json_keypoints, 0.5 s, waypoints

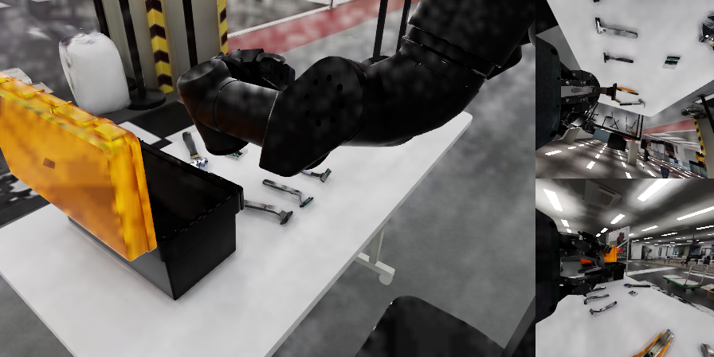R 333 -127 212, 63 75 -19, -8 -18 -98, 34. L 385 7 191, 2 -82 -57, 25 -54 80, 14. Camera -36 663 544, 51 -65 -57, -79 -62 0
{"right": {"points": [257.6, -217.3, 235.3, 335.1, -121.8, 238.9, 330.9, -131.7, 186.1]}, "left": {"points": [382.0, 106.0, 258.7, 388.9, -1.9, 204.1, 380.3, 16.4, 177.2]}}

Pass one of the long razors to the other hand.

{"right": {"points": [267.3, -174.6, 186.0, 326.0, -72.1, 220.1, 304.3, -58.1, 173.2]}, "left": {"points": [387.3, 120.3, 253.5, 389.4, 13.0, 198.9, 379.7, 22.2, 184.1]}}
